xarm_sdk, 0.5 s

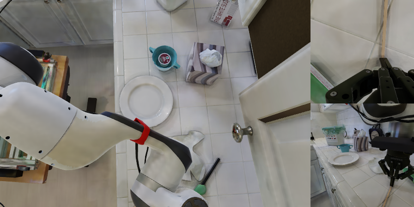R 617 -293 14, -14 -5 -99, -45 89 1, 3. Camera 574 -157 824, -1 23 -97, 100 6 0
arm.set_servo_cartesian([616.6, -292.8, 13.9, 179.2, -8.4, -153.2])
arm.set_gripper_position(30)

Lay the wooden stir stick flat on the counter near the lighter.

arm.set_servo_cartesian([624.3, -300.0, 14.9, 179.6, -6.7, -154.0])
arm.set_gripper_position(0)
